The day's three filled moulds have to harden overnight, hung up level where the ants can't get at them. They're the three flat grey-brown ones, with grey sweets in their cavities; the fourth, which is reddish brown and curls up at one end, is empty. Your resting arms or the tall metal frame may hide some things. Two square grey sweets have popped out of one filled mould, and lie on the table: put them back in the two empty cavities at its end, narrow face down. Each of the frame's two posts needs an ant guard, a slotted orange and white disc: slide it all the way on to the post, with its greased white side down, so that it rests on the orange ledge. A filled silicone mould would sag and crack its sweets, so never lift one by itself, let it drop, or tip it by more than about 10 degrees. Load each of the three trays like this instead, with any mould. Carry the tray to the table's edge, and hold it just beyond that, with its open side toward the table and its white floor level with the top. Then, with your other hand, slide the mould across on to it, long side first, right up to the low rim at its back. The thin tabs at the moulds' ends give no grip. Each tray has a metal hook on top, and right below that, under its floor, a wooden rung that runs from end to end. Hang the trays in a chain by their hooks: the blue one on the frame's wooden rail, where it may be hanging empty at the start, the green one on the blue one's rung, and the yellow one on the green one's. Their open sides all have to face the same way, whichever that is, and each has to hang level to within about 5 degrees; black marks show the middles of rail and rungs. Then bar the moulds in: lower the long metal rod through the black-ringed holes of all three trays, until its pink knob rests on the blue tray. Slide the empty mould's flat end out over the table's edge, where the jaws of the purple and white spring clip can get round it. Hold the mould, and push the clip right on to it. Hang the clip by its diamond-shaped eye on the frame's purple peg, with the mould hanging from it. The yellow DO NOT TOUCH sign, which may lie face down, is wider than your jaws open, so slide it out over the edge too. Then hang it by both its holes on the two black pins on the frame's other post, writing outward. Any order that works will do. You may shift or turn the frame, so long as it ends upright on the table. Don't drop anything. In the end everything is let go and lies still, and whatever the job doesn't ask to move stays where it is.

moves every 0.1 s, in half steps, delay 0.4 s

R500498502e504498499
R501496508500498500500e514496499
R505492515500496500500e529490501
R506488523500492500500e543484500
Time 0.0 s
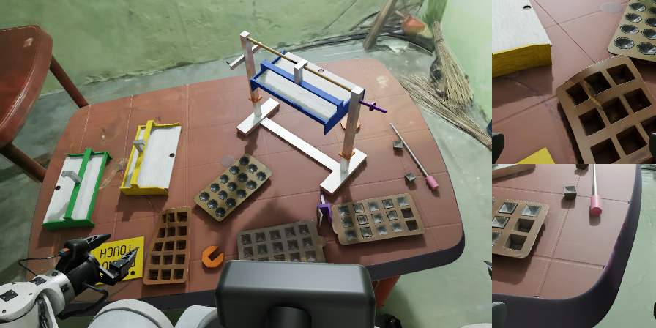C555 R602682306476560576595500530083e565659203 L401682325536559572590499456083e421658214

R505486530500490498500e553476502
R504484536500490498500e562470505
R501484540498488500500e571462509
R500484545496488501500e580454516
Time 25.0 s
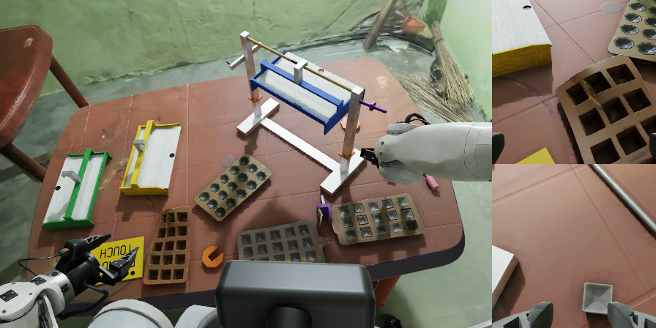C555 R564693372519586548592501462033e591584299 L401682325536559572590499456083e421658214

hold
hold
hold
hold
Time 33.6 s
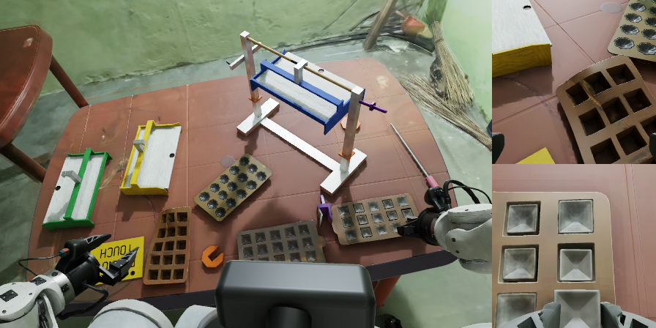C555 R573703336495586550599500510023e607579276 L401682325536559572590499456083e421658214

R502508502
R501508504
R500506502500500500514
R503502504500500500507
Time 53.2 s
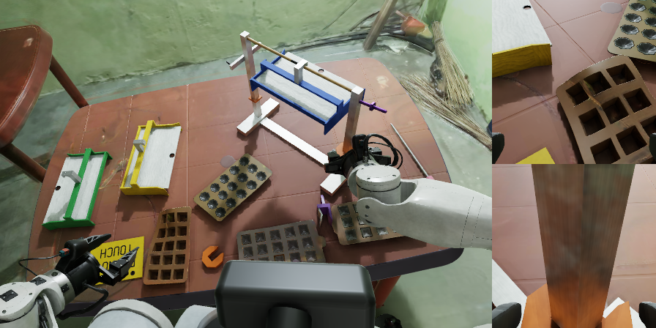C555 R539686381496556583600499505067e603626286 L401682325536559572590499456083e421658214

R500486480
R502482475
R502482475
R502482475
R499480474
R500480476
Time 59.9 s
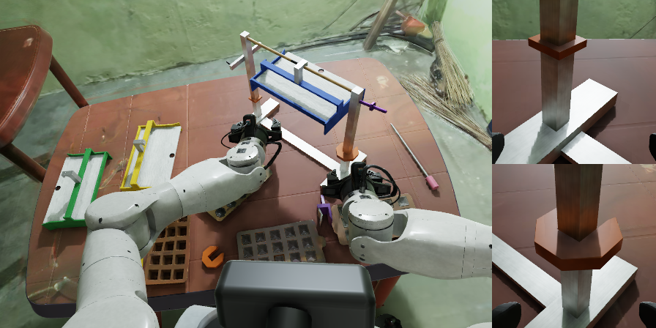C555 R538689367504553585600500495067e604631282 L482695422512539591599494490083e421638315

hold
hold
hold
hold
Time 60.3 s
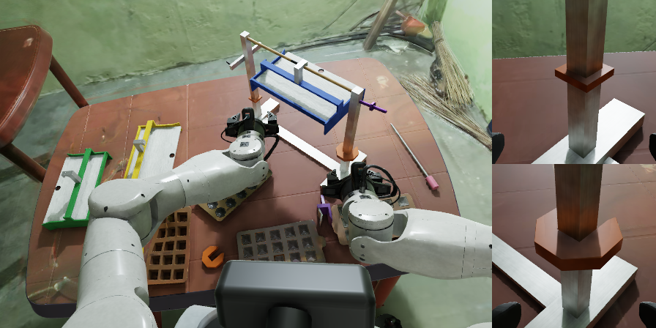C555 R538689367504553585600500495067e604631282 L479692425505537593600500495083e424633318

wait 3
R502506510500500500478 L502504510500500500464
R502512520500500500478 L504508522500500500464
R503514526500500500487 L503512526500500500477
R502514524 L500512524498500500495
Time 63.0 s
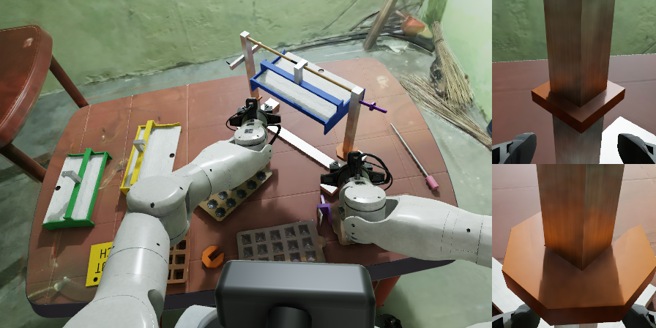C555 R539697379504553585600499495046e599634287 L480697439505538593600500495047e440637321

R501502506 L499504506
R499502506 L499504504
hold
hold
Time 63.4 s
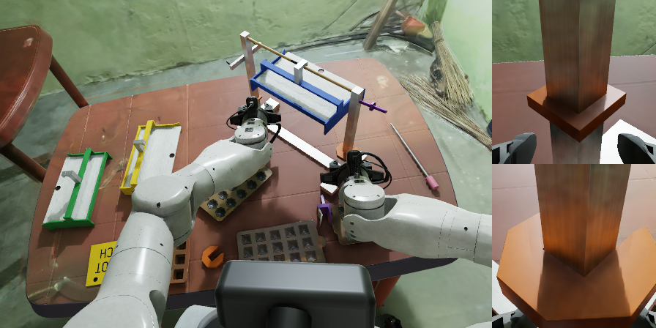C555 R539698381504553585600499496046e598634288 L481698440505538593600500495047e442637321

hold
hold
hold
hold
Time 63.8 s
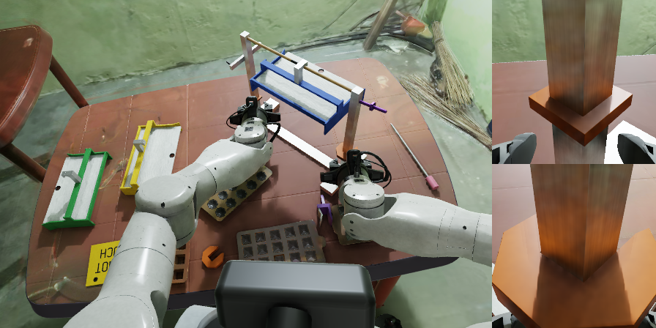C555 R539698382504553585600499495046e598635288 L480698441505538593600500495047e443637321

R500500500500500500460 L502500500500500500460
R500500500500500500460 L500500500500500500460
R500500500500500500468 L500500500500500500468
R500500500500500500476 L500500500500500500476
R500500500500500500475 L500500500500500500476
R500500500500500500475 L500500500500500500476
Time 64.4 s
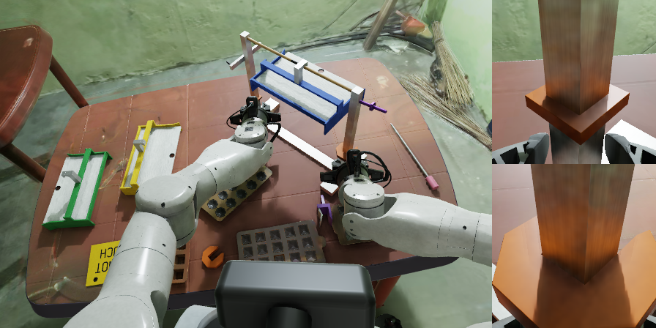C555 R539698382504553585600500495028e598635288 L481698441505538592600500495029e443637321

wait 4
R510500500500496500490 L504500491500496500490
R522500500500492500490 L507500482500492500490
R532500498500490500490 L512500477502490500490
R536500497500490498490 L516500477502492500490
R536500499500492498490 L518500476500492500490
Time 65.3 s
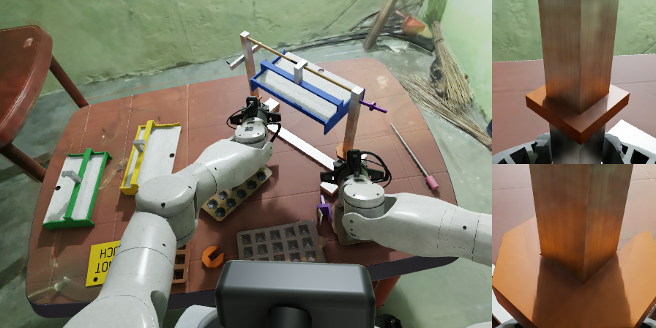C555 R539698382504553585600500496025e598634288 L480698440504538592600500496026e443637321

R526500499 L514500485
R529500501500496498490 L515500483500496500490
R535500502500492498490 L516500479500492500490
R541500503502492498490 L520500474500492500490
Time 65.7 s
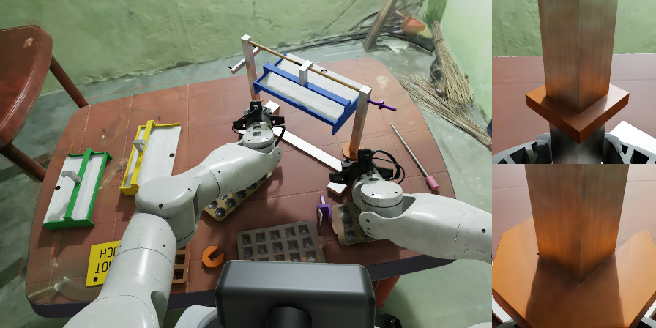C555 R543698382496553585600501504025e603631284 L481698436497537593600500503026e443638320

R541500503502492498490 L520500474500492498490
R541500503500492498490 L520500474500492498490
R541500503499492496490 L522500474500492500490
R541500503499492496490 L524500473500492500490
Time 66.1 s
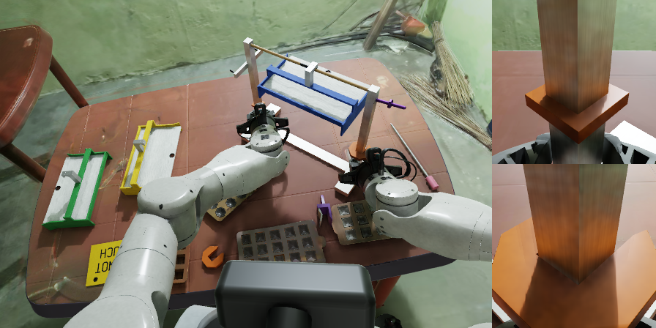C555 R547698382491553584600501510025e606629280 L483698433491537592600501509026e444638320

R543500504500492498490 L524500473500492500490
R543500504502492498490 L524500473500492498490
R539500503502494498490 L522500476500492498490
R539500503500494498490 L522500474500492498490
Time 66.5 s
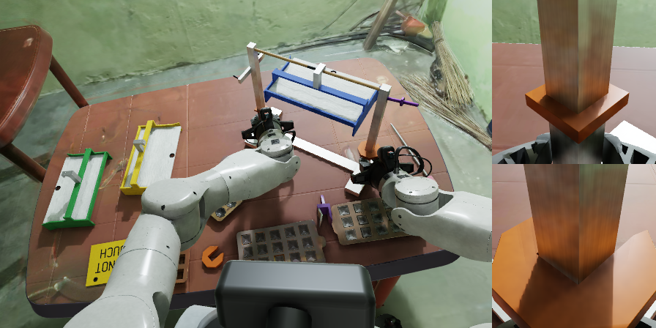C555 R553698382485553583598501518025e609626277 L484698428484538591599501517026e446639320

R540500505500492498490 L523500471500492500490
R542500505502492498490 L523500471500492500490
R542500505502494498490 L526500473500492500490
R538500505500494498490 L524500475502494500490
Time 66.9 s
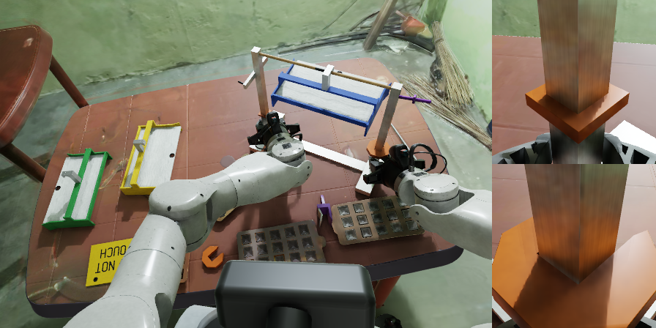C555 R559698382478553582597501525025e611624273 L487698423478538590597500524026e449640319

R527500503500498498521 L518500485502498498522
R517500503500500498521 L513500494500500498522
R511500502500502498518 L508500497500500500518
R504500501
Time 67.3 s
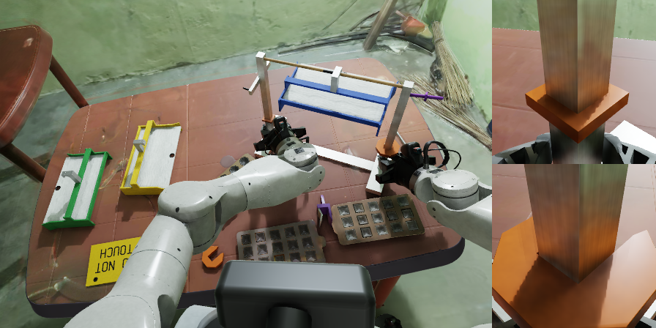C555 R564698382472553580595501532025e612622271 L489698418471537588595501531026e453640319

hold
hold
hold
R503496491 L501496492
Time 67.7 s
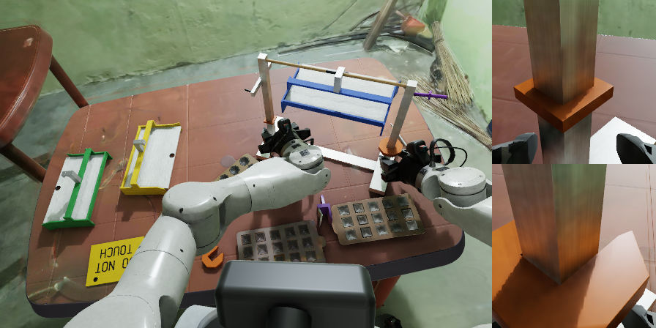C555 R567698383472553580595501532045e612621271 L492698417471538588595500532046e454641318

R505492485 L505494485
R507490482 L505492485
R505492485 L504492487
R505492485 L502492489
R506494487 L504492489
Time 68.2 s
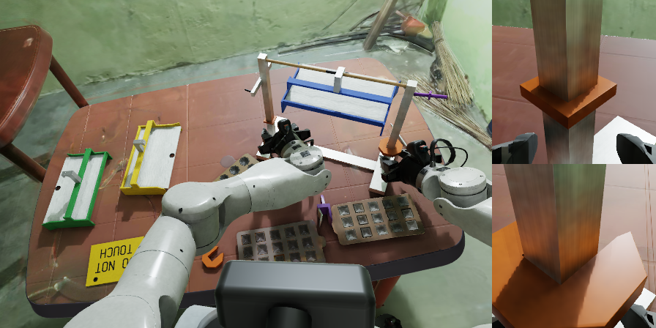C555 R567697382473553580595500532045e613621270 L492698416470537588595500532046e454641318

R504494489 L503492491
R504494489 L501492492
R504494489 L501492494
R504496491 L501492494
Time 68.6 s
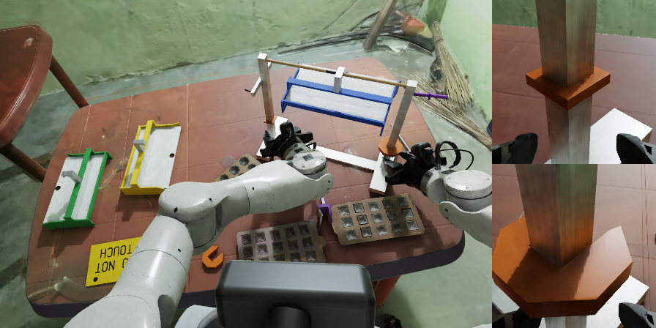C555 R568695379473553580595501532045e614619267 L493697412470537588595500532046e452641319

R503496491 L501494496
R503498491 L499494496
R503498493 L499494496
R505498493 L499494496
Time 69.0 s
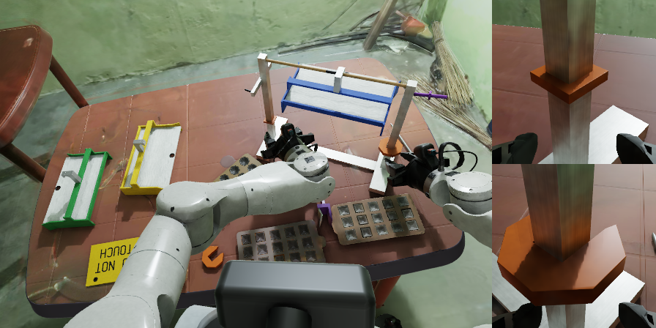C555 R569694377473553580595501532045e615618265 L494696410470537588595500532046e451640319

R505496493 L499494496
R503496491 L499494496
R501496492 L499494496
R503498493 L499496496
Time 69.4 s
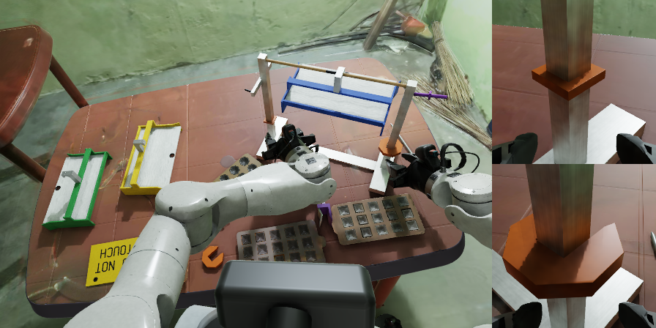C555 R569693376473553580595500532045e615618264 L494695409470537588595500532046e451640319

R503498493 L499494496
R503496493 L499494496
R503496491 L499494496
R503498495 L498496498
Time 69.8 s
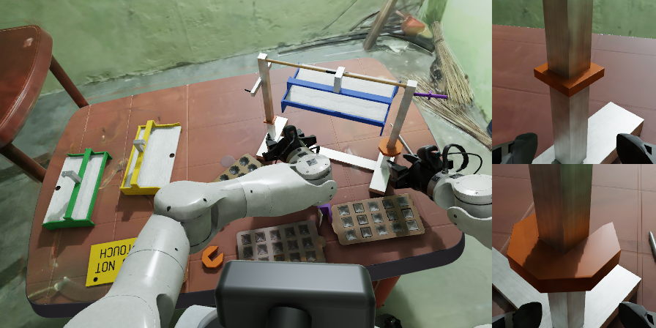C555 R569693375473553580595500532045e616617263 L495695408470537588595500532046e450640319

L498496502
L496496503
L496498503
hold
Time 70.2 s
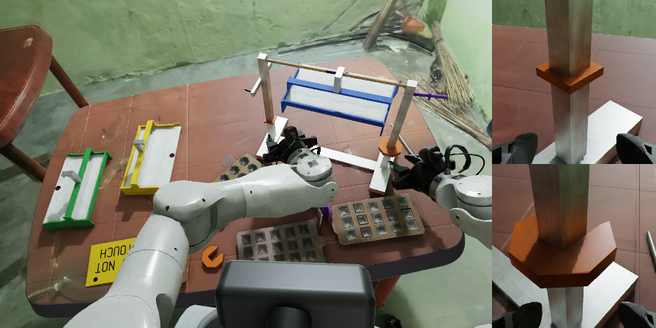C555 R570692374473553580595500532045e616616262 L495694407470537588595500532046e450640319

L496498503
L496498503
L496498503
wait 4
L503498506502508500500e484498501
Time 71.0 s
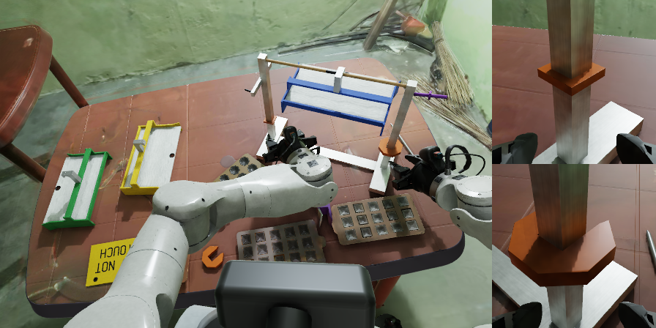C555 R570692374473553580595500532045e616616262 L495694407470537588595500532046e448640319

L506494513508528501500e450494503
L508494509514550499500e411486502
L513502483512562500500e389480494
L517510450508564499500e388476486
L520514431502558498500e405478481
L512512443498536498500e438484485
L509504472500514498500e479494494
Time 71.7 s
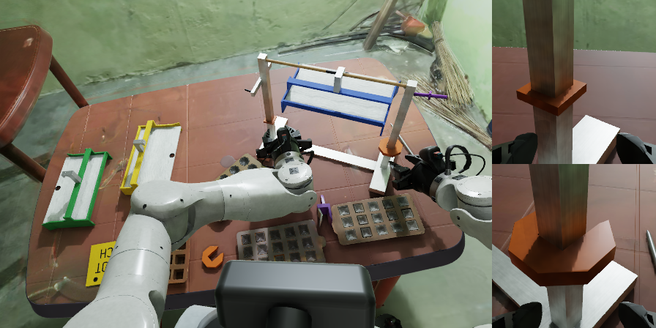C555 R570692374473553580595500532045e616616262 L496693409494530595600499507046e437638319

L509498492
hold
hold
hold
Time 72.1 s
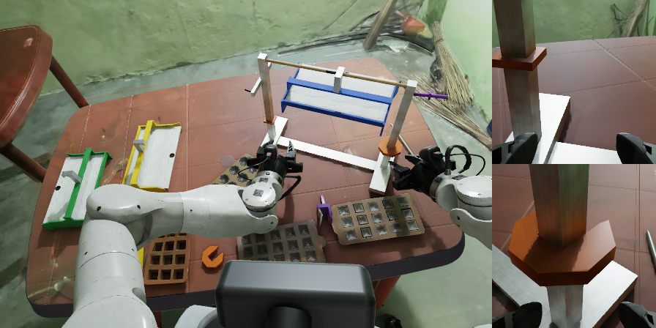C555 R570692374473553580595500532045e616616262 L498695399525528593597498474046e420634316

hold
L502498500500502500500e498496500
L501490504503508504500e492488503
L497482509507516507500e485476505
L492476512512522512500e478464504
L488472510515528514500e472454503
L481470508515534518500e468446502
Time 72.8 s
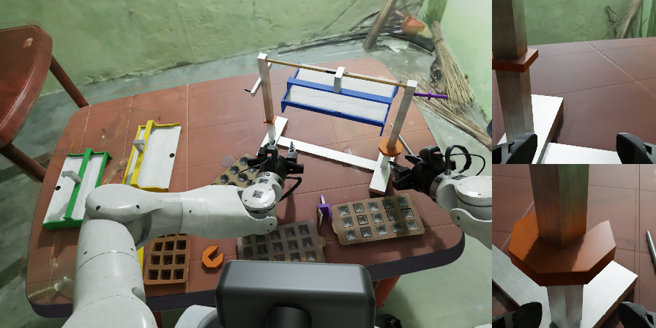C555 R570692374473553580595500532045e616616262 L499695398528528592596498472046e420633316

L468472502514536522500e461438497
L458478491511538525500e458432491
L446486481507540527500e454428484
L431492470505542530500e453428476
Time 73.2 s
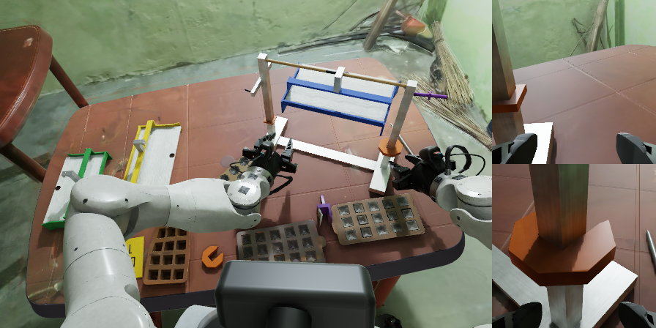C555 R570692374473553580595500532045e616616262 L498690400543523588589509454046e415626317

L415500457499540531500e452430468
L402510443493536530500e452432460
L396516430489534528500e453440454
L391520414485534527500e454448447
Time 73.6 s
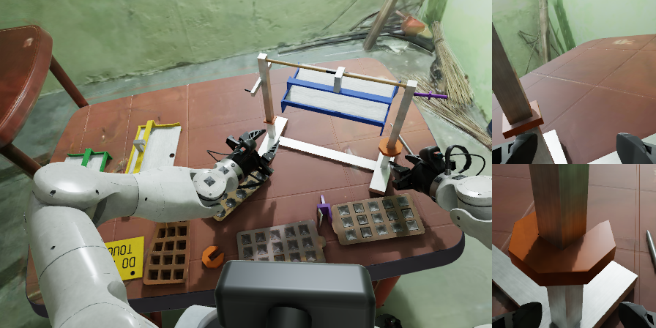C555 R570692374473553580595500532045e616616262 L489686397563527573568528432046e407612315

L389522402482530522500e455456443
L395524391479528518500e459464440
L405524381477526516500e463474440
L417520379476524513500e465482441
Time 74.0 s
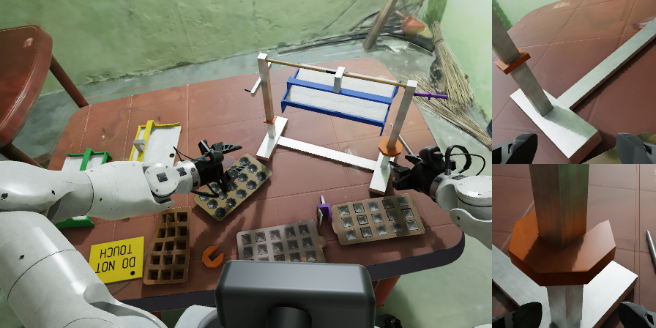C555 R570692374473553580595500532045e616616262 L469689383573546551538535414046e397599306

L431518378475522507500e470490447
L444518384476520504500e475496452
L456514394478518504500e478502457
L469510408480516502500e483504462
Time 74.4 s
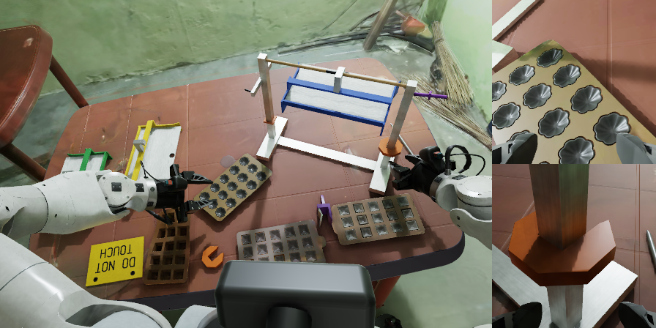C555 R570692374473553580595500532045e616616262 L448694359574562526514523404046e388592294

L480506426486514499500e487506472
L488504445489510498500e490506479
L494502469494506499500e494504487
L498502488e497502494
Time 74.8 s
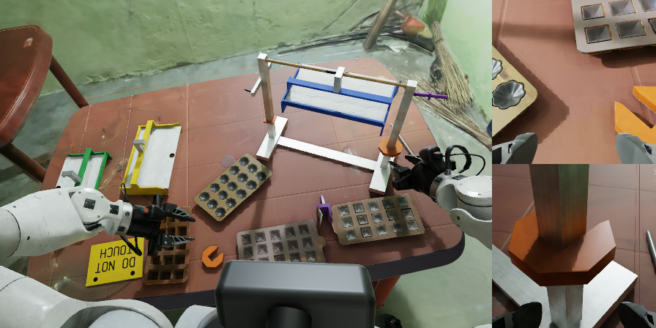C555 R570692374473553580595500532045e616616262 L437698335573568504499506400046e383591285

hold
hold
hold
hold
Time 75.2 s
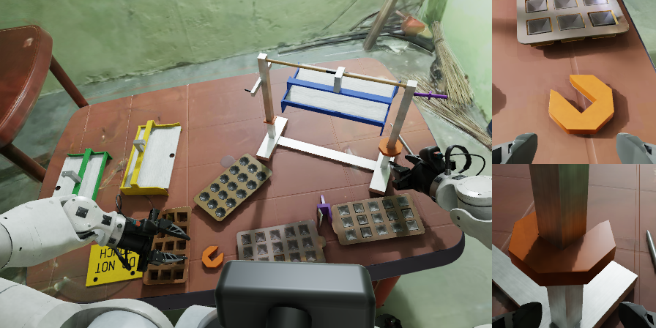C555 R570692374473553580595500532045e616616262 L434699326574567494492500400046e382592281

L510508498500498500520
L518516497500500500521
L524518496500500498512
L524518498
L516512499
L516510499
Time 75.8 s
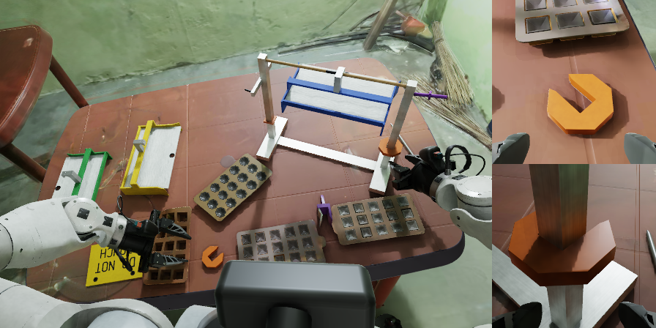C555 R570692374473553580595500532045e616616262 L435700325574567494493500400060e381592281

L516512499
L518514497
L516512499
L516512499
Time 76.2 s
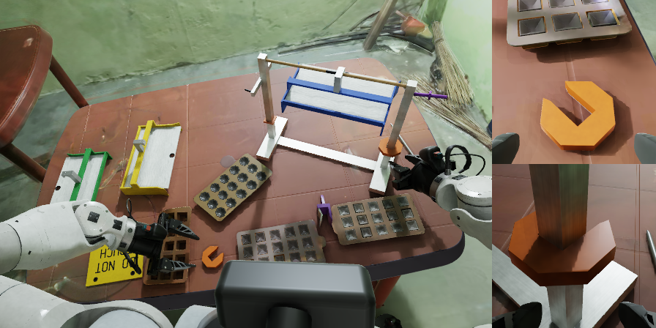C555 R570692374473553580595500532045e616616262 L439703325574567494493500400066e381595282

L514510499
L508506499
L508504501
L510506500
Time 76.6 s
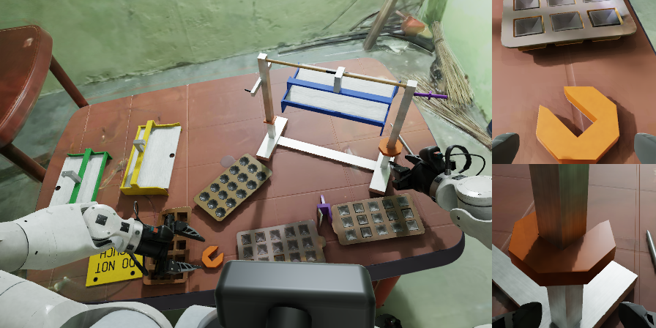C555 R570692374473553580595500532045e616616262 L443706324574567495493500400066e382596284

L510508500
L508508501
L508506501
L506506501
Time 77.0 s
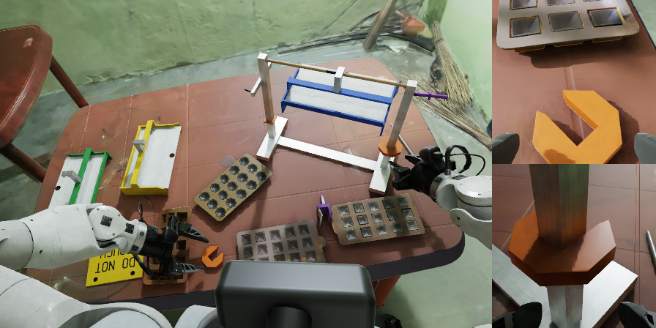C555 R570692374473553580595500532045e616616262 L444707324574567495493500400066e383597286

L506506501
L506504501
L507504503
L506504501
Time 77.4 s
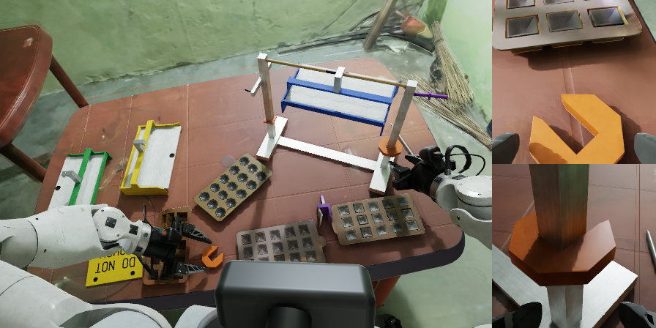C555 R570692374473553580595500532045e616616262 L446709324574567495493500400066e383598288

L506504501
L506506501
L506506501
L506504501
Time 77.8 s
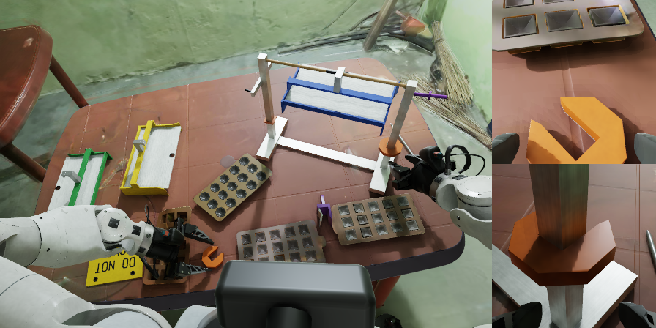C555 R570692374473553580595500532045e616616262 L447710324574567494493500400066e384598289

L507504503
L507504503
L504502501
hold
